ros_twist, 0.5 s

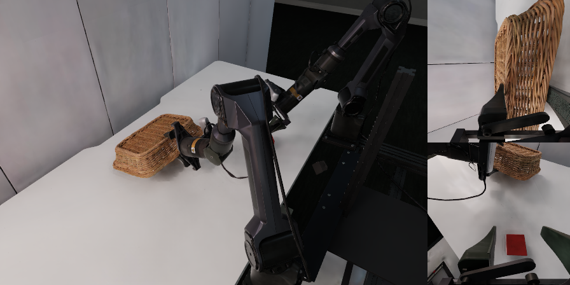R 229 -154 113, 50 49 -72, 64 -76 -7, 89. L 429 78 91, 88 -19 -44, -45 0 -89, 74. Camera -64 626 703, 41 -65 -64, -85 -53 1

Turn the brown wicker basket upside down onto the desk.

right_twist: {linear: {x: -0.019, y: -0.015, z: -0.008}, angular: {x: -0.11, y: -0.03, z: 0.05}}
right_gripper: {position: 0.090}
left_twist: {linear: {x: -0.002, y: 0.001, z: -0.027}, angular: {x: 0.02, y: 0.00, z: -0.01}}
left_gripper: {position: 0.033}
